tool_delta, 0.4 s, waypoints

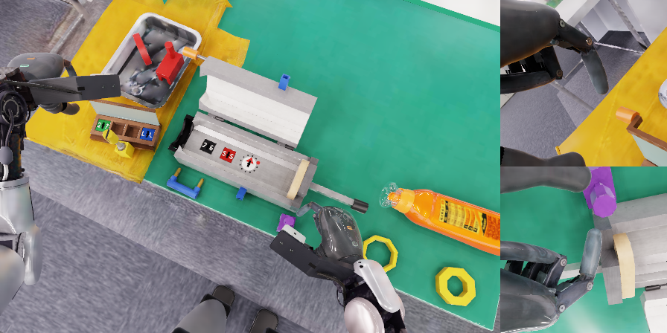R 100 667 69, -58 78 23, 33 -4 94, 35, tips 45 122 108, 51 128 147, 32 95 72, 10 104 72, -13 111 70. L -376 614 342, -7 100 2, 18 3 -98, 52, tips 44 -118 123, 46 -144 152, 18 -97 70, -3 -104 71, -18 -108 68. Camera 759, 0 96 28, 100 0 0

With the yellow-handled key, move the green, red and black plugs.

R424484444502471499496t500500498i500500500 L552585473496492535487t498494490i499505499
